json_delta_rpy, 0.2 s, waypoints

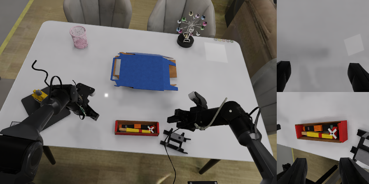R 269 -142 165, 14 61 -78, -7 -78 -62, 39. L 328 216 59, 12 -16 -98, -43 -90 10, 74. Camera 6 47 814, 51 -6 -86, 3 -100 9

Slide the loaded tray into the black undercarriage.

{"right": {"position": {"x": -9.1, "y": -40.9, "z": -12.5}, "rotation": {"roll": -0.6, "pitch": 22.8, "yaw": -33.9}, "grip": 0.44}, "left": {"position": {"x": -28.3, "y": -86.4, "z": 10.9}, "rotation": {"roll": -9.2, "pitch": -11.2, "yaw": -35.7}, "grip": 0.83}}
